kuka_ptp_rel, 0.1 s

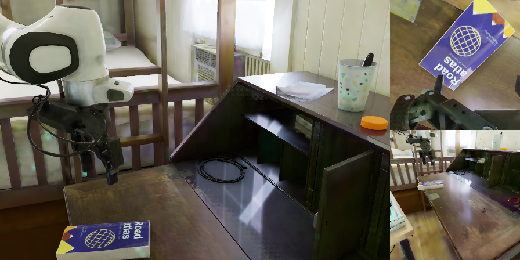R joints -1 -27 2 -162 -1 138 -8, 359 4 155, 4 -3 -100, -21 98 -4, 88. Camera 93 -718 543, 54 76 -35, 82 -58 0

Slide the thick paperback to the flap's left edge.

PTP_REL {A1 0.11, A2 0.96, A3 -1.71, A4 -0.75, A5 -0.87, A6 1.47, A7 -4.50}
